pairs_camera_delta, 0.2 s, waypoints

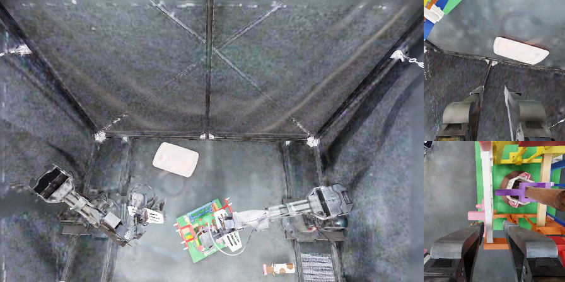R 43 375 999, -21 51 84, -43 -81 39, 22. L -210 236 1011, 35 -43 83, -93 -11 34, 30. Camera 1249, 3 -44 -90

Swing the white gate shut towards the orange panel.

R: position x=-3 y=+0 z=+2 rotation rx=+0.1 ry=+0.1 rz=-1.3 grip=-1 | L: position x=+0 y=+0 z=+0 rotation rx=-0.1 ry=+0.0 rz=+0.0 grip=+1
